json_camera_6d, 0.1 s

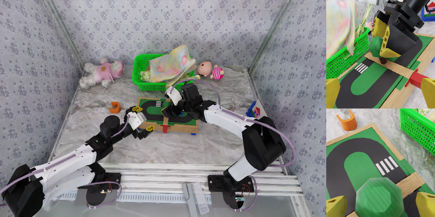R 23 -16 881, -64 -5 77, 59 -67 45, 70. L -76 43 803, 73 -41 55, 59 78 -21, 87. Camera 869, -1 -56 -83
{"right": {"position": [0.023, -0.016, 0.881], "rotation": [-0.494, -0.741, -0.456, 0.591, -0.670, 0.449], "gripper": 0.070}, "left": {"position": [-0.076, 0.043, 0.803], "rotation": [0.340, -0.474, -0.812, 0.593, 0.778, -0.207], "gripper": 0.087}}

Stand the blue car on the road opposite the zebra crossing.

{"right": {"position": [0.063, -0.017, 0.837], "rotation": [-0.486, -0.754, -0.441, 0.617, -0.654, 0.438], "gripper": 0.070}, "left": {"position": [-0.114, 0.061, 0.821], "rotation": [0.479, -0.620, -0.622, 0.626, 0.738, -0.253], "gripper": 0.088}}
